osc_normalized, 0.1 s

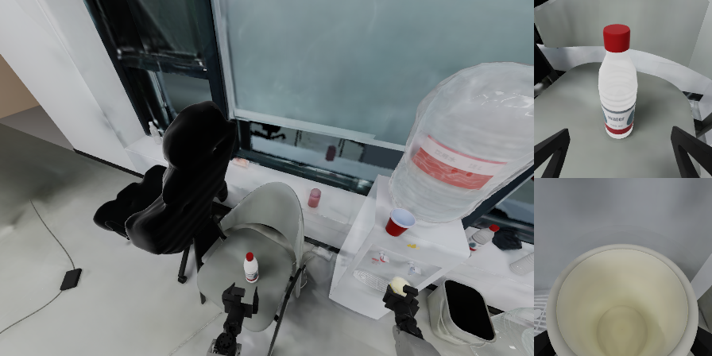R 465 -509 507, 83 -39 -41, -42 -91 0, 65. L 450 149 602, 92 -18 -34, -19 -98 0, 89. Base. Camera 160 61 1477, 73 0 -69, -1 -100 0

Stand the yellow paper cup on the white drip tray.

[0.011, -0.011, -0.040, 0.004, 0.013, -0.003, -0.41, 0.000, 0.000, 0.000, 0.000, 0.000, 0.000, -0.98, 0.000, 0.000, 0.000]
